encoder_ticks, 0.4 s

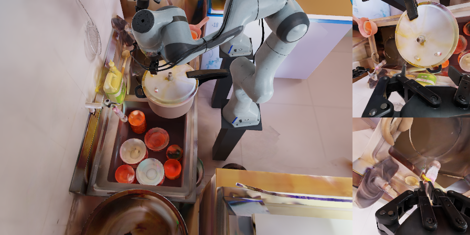R joints -10 10 10 -122 14 141 -52, 607 -231 211, 17 19 -97, -65 75 4, 13. L joints 31 -20 -16 -118 -27 90 21, 435 266 435, -3 -38 -93, 6 92 -38, 87. Camera 314 939 1211, 2 -46 -89, -100 -7 1
1940,2158,2162,665,2212,3647,1459,13,2400,1817,1870,704,1742,3073,2292,87

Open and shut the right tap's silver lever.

2004,2114,2141,586,2095,3747,1839,0,2400,1817,1870,704,1742,3073,2292,87
